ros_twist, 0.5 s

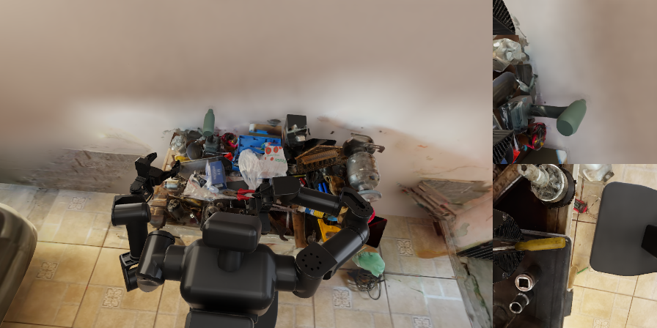R 297 -43 76, -1 24 -97, -17 96 23, 11. L 481 344 241, 94 -22 -27, -24 -97 -1, 105. Camera -149 -42 1258, 53 3 -85, 9 -100 2

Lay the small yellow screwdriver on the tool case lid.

right_twist: {linear: {x: -0.004, y: 0.005, z: -0.026}, angular: {x: 0.13, y: -0.06, z: -0.53}}
right_gripper: {position: 0.000}
left_twist: {linear: {x: 0.000, y: 0.000, z: 0.000}, angular: {x: 0.00, y: 0.00, z: 0.00}}
left_gripper: {position: 0.105}
